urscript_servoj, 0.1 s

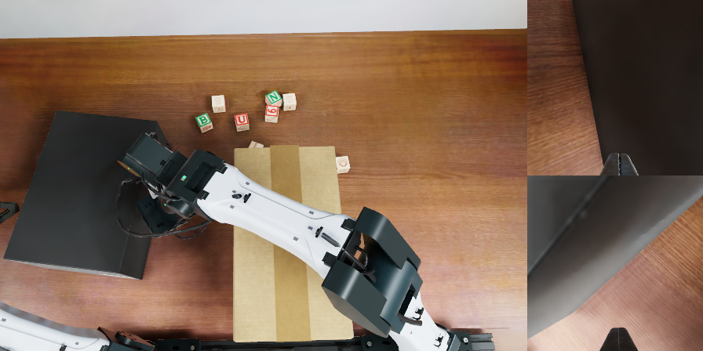R joints 56 127 108 -47 -18 26, 243 219 109, -6 49 -87, 56 -71 -43, 0. L joints 61 131 104 -87 45 82, 274 509 98, 47 -60 -65, -30 -80 52, 0. Camera 71 31 785, 35 -1 -94, -2 -100 0
servoj([0.9840, 2.2173, 1.8813, -0.8205, -0.3127, 0.4509]) # right
rq_move(255) # right
servoj([1.0729, 2.2901, 1.8108, -1.5192, 0.7820, 1.4238]) # left
rq_move(255) # left

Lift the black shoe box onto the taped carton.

servoj([0.9736, 2.2738, 1.8635, -0.7931, -0.2045, 0.3444]) # right
servoj([1.0352, 2.3485, 1.8734, -1.5488, 0.8720, 1.3586]) # left
